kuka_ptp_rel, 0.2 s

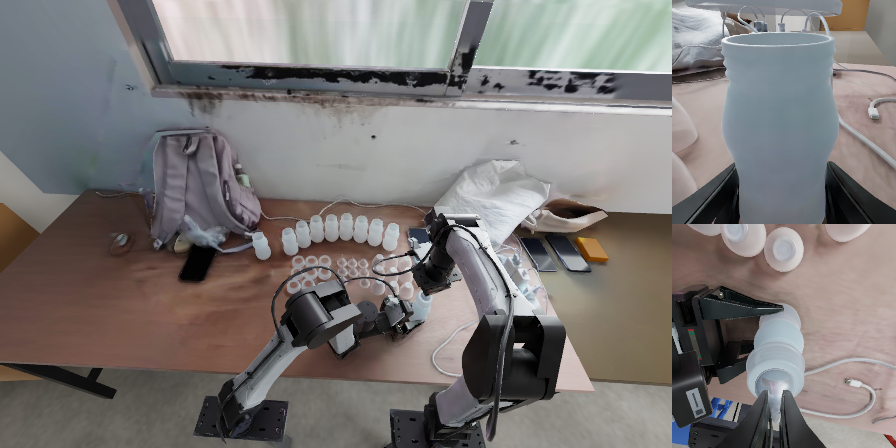R joints 2 92 83 -81 0 -17, 279 -217 158, -1 0 -100, 34 -94 -1, 9. L joints -53 137 49 83 17 2, 273 -211 36, 34 -94 -8, -94 -34 0, 49. Camera -87 -3 799, 67 4 -74, 6 -100 0

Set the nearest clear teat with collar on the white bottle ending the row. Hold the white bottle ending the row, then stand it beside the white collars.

R: PTP_REL {A1 0.10, A2 -0.03, A3 0.05, A4 0.00, A5 0.00, A6 0.10}
R: GRIP(3.6)
L: GRIP(7.1)
